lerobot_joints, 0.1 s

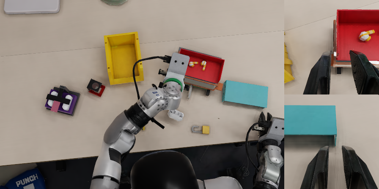R joints 20 -29 -34 1 38 8 15, 187 -413 28, 87 -33 -37, -36 -93 0, 17. L joints -86 -1 -40 31 -82 49 54, 371 -131 127, 67 -35 -65, -45 -89 0, 23. Camera 92 33 930, 26 -5 -96, -18 -98 0
{"right_j1.pos": 20.5, "right_j2.pos": -28.8, "right_j3.pos": -34.0, "right_j4.pos": 0.5, "right_j5.pos": 38.2, "right_j6.pos": 7.9, "right_j7.pos": 15.4, "right_grip.pos": 21, "left_j1.pos": -86.3, "left_j2.pos": -1.3, "left_j3.pos": -39.9, "left_j4.pos": 31.4, "left_j5.pos": -81.6, "left_j6.pos": 49.2, "left_j7.pos": 53.5, "left_grip.pos": 28}

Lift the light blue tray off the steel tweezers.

{"right_j1.pos": 17.2, "right_j2.pos": -29.9, "right_j3.pos": -33.4, "right_j4.pos": 4.3, "right_j5.pos": 37.4, "right_j6.pos": 7.6, "right_j7.pos": 15.7, "right_grip.pos": 20, "left_j1.pos": -88.4, "left_j2.pos": -2.5, "left_j3.pos": -41.7, "left_j4.pos": 38.2, "left_j5.pos": -78.5, "left_j6.pos": 46.6, "left_j7.pos": 47.3, "left_grip.pos": 27}
